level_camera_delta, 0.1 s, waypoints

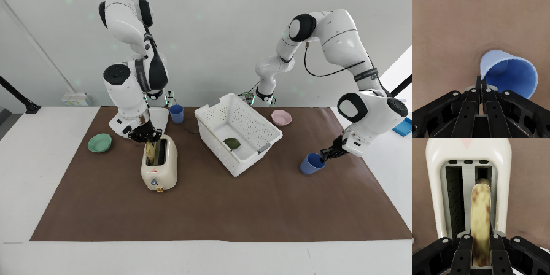R -236 600 398, 1 100 0, -100 1 -7, 15. L 561 696 376, -11 99 -2, -98 -11 -15, 3. Camera 790, 1 81 59, 100 -1 0

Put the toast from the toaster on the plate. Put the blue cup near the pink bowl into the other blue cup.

R500500496501501500501 L500500500500500500497
